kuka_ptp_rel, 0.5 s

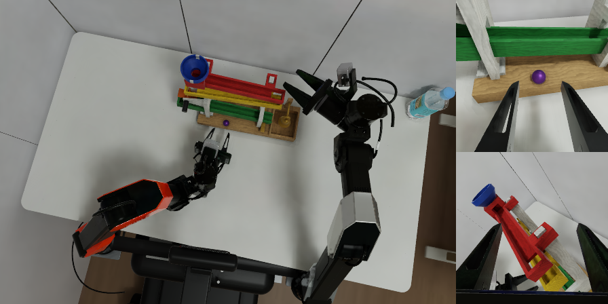R joints 9 117 -104 -15 55 32, 492 -125 297, 44 90 -2, 73 -37 -57, 71. L joints -54 123 -47 -65 44 -7, 382 31 64, 97 -12 -22, -13 -99 -1, 42. Camera 163 -35 1047, 17 3 -98, 21 -98 1

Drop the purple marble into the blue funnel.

R: GRIP(72.1)
L: PTP_REL {A1 0.30, A2 1.01, A3 0.73, A4 -0.14, A5 -1.88, A6 -0.80}
L: GRIP(41.6)
